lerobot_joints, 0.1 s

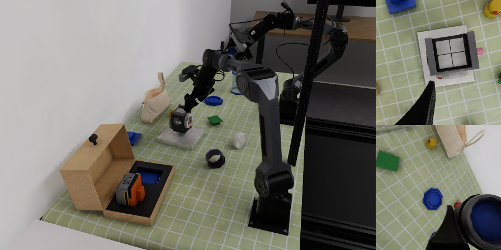R joints 0 55 -51 0 49 -60, 266 -300 256, 66 1 -75, 64 -52 56, 51. L joints -50 112 -98 14 62 -38, 334 -16 160, 43 -13 -89, -24 -97 3, 91. Camera 0 1059 745, 27 -81 -52, -95 -32 0
{"right_j1.pos": 0.0, "right_j2.pos": 55.0, "right_j3.pos": -51.0, "right_j4.pos": 0.2, "right_j5.pos": 49.1, "right_j6.pos": -60.2, "right_grip.pos": 52, "left_j1.pos": -50.0, "left_j2.pos": 111.8, "left_j3.pos": -97.7, "left_j4.pos": 13.6, "left_j5.pos": 61.8, "left_j6.pos": -38.2, "left_grip.pos": 91}

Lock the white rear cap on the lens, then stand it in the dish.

{"right_j1.pos": -0.3, "right_j2.pos": 55.3, "right_j3.pos": -51.4, "right_j4.pos": 0.4, "right_j5.pos": 48.2, "right_j6.pos": -60.5, "right_grip.pos": 11, "left_j1.pos": -54.4, "left_j2.pos": 105.3, "left_j3.pos": -92.7, "left_j4.pos": 12.6, "left_j5.pos": 58.3, "left_j6.pos": -40.1, "left_grip.pos": 86}
